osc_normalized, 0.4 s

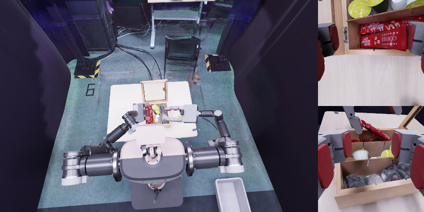R 451 -117 160, 24 89 -38, 97 -22 10, 67. L 508 38 121, 47 -30 -83, -86 2 -50, 106. Camera -159 -17 1466, 47 -3 -88, -7 -100 0

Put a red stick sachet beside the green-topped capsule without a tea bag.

[0.000, 0.000, 0.000, 0.000, 0.000, 0.000, -0.29, -0.002, 0.003, -0.030, 0.013, 0.076, -0.002, -0.99]
